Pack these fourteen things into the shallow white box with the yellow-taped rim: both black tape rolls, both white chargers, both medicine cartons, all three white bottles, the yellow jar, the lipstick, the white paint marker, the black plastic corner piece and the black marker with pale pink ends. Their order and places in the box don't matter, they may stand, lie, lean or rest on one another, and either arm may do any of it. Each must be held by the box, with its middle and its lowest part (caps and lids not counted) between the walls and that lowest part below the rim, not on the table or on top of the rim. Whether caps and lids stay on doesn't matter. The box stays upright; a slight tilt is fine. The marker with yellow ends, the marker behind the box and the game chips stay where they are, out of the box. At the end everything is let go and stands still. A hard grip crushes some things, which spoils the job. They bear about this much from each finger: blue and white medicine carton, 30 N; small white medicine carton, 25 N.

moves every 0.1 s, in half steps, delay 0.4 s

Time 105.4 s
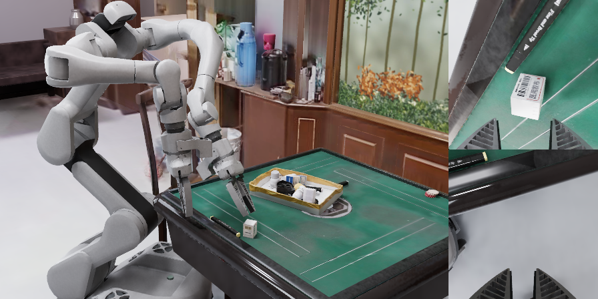C520 R472676597512599490530486406022e392579601 L522695630543580458539525589051e479565726

L497508497e509518507
L498508507
L500504504
hold
hold
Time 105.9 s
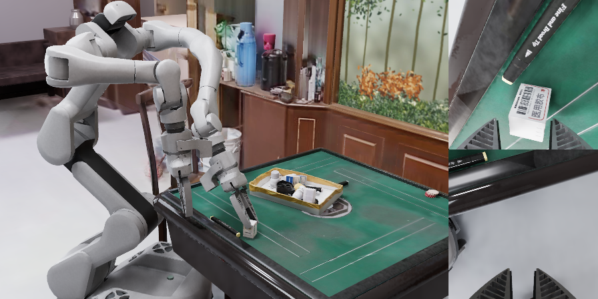C520 R472676597512599490530486406022e392579601 L524702628543580458539525589051e479574725

L498502501500500500495
L500500500500500500495
L500500500500500500494
L500500500500500500494
L500500500500500500494
L500500500500500500494
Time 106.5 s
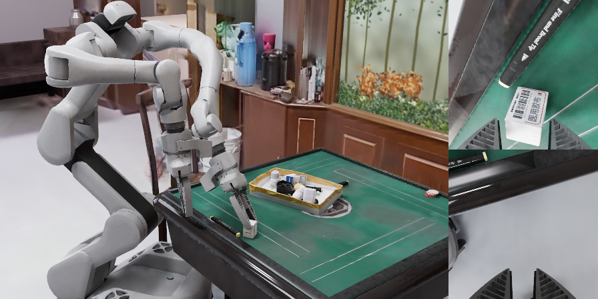C520 R472676597512599490530486406022e392579601 L524702628543580458539525589046e479575726

hold
hold
hold
hold
hold
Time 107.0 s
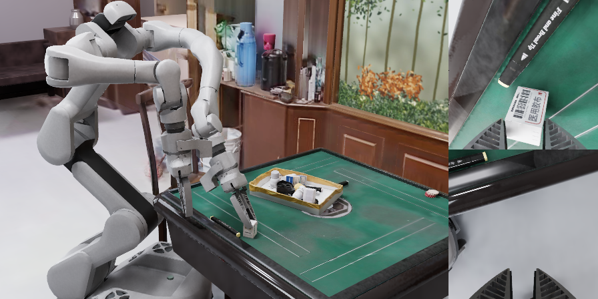C520 R472676597512599490530486406022e392579601 L524702628543580458539525589037e480573726

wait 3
L506464504502498499495
L510426509501498497495
L553416538501492497495
L594424570501488497507e545440558
L612436584500486496500e548448565
L612448589500486496500
L613456592503488497500
L613460590501490497500
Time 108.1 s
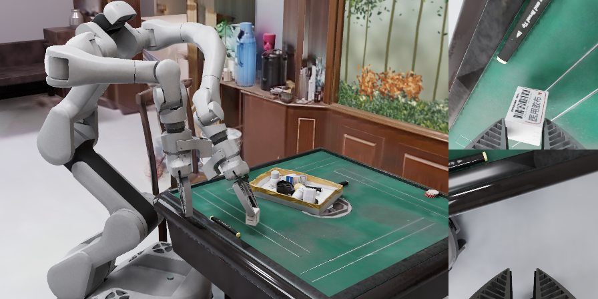C520 R472676597512599490530486406022e392579601 L531689635545581462535524591035e484564732

L613464590500488496500
L613468590500488496500
L612474589500488496500
L615478592500488496500
L613488590500488496500
